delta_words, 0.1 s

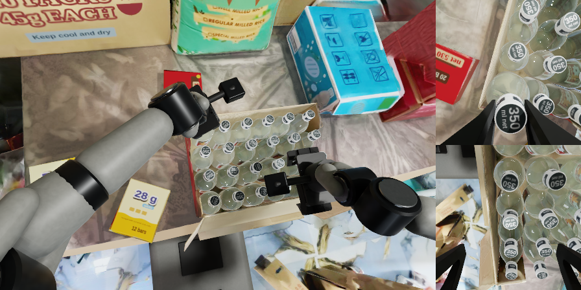R 282 558 75, 0 100 -1, -17 1 99, 89. L 71 582 232, 37 91 18, 46 -1 -89, 28. Camera 822, 16 95 27, 99 -17 0

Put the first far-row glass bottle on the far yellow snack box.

L left 1 up 78 away 5 tipaway 1 close 28
